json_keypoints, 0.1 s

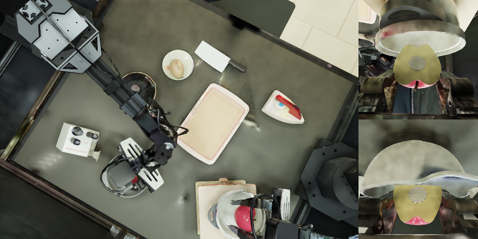R 290 -71 48, 73 -32 -61, 40 92 -1, 46. L 211 205 194, 29 -77 -57, 94 33 3, 42. Camera 152 34 773, -12 -7 -99, -48 88 0
{"right": {"points": [203.0, -32.7, 120.7, 277.1, -101.6, 48.2, 303.6, -41.0, 47.9]}, "left": {"points": [176.7, 297.3, 262.6, 240.4, 215.6, 194.6, 181.5, 194.9, 192.8]}}

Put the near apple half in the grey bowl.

{"right": {"points": [203.7, -36.0, 124.5, 286.8, -85.6, 52.7, 296.0, -65.1, 52.7]}, "left": {"points": [177.2, 299.1, 238.0, 219.6, 212.9, 165.4, 200.8, 206.0, 165.4]}}
